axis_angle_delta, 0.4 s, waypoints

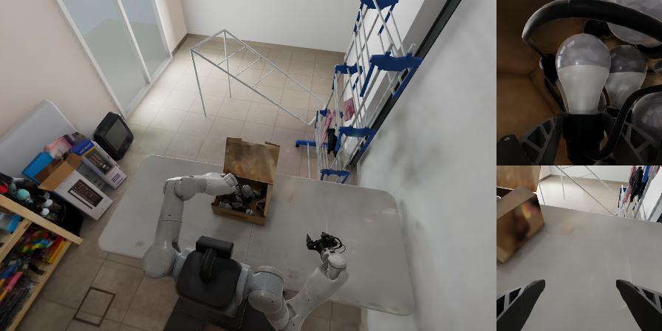R 352 -412 172, 74 30 -60, 37 -93 -1, 82. L 520 122 82, 22 7 -97, -59 -78 -19, 40. Camera -139 -166 1412, 56 14 -82, 24 -97 0

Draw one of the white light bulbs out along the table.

left position: 0.0 0.0 0.0; rotation: 0.17 -0.73 -0.67 0.1; gripper: 0.0
